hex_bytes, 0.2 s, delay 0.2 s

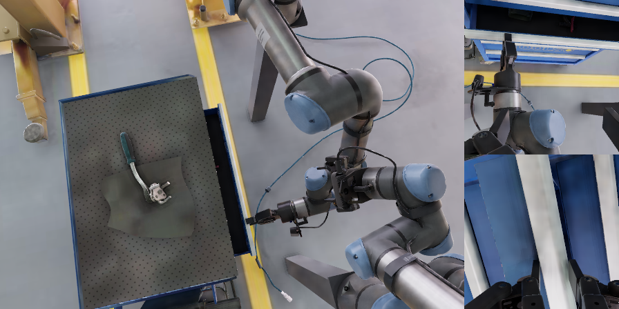R 65 1213 32, -96 15 -25, -19 -97 15, 30. L 257 898 129, -43 90 11, -21 -22 95, 88. Camera 995, 0 97 23, 100 0 0

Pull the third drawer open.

88B7BF7F27878847B7869800800800800800800000
